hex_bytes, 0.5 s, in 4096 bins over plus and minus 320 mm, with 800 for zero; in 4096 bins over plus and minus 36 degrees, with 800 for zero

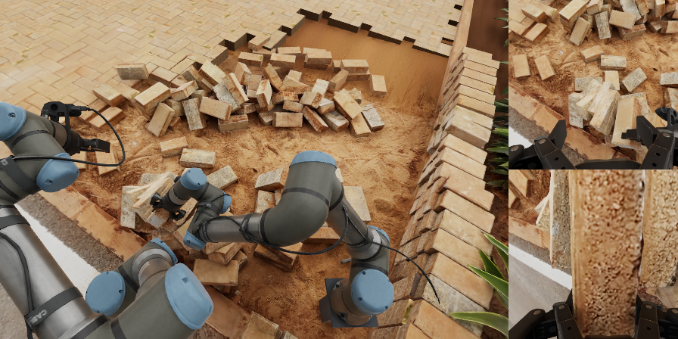R -363 987 454, -57 82 -4, 78 52 -35, 62. L -488 644 510, 1 87 49, 100 -2 2, 88. Camera 1360, 1 82 57, 100 -1 0

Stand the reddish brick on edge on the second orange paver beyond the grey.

86E71E7087EA4FFAADBE2800800800800800800000
